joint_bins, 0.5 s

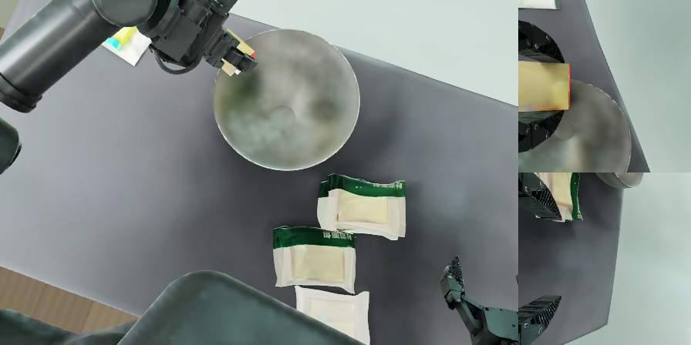R joints 63 -23 -22 -134 -26 17 7, 259 -345 183, 79 12 -60, 16 -99 1, 105. L joints -37 41 -36 -97 89 75 42, 473 198 176, 35 -14 -93, -37 -93 0, 67. Camera 155 31 947, 15 5 -99, 34 -94 0

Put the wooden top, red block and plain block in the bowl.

128 128 128 128 128 128 128 255 123 106 99 141 118 107 134 145
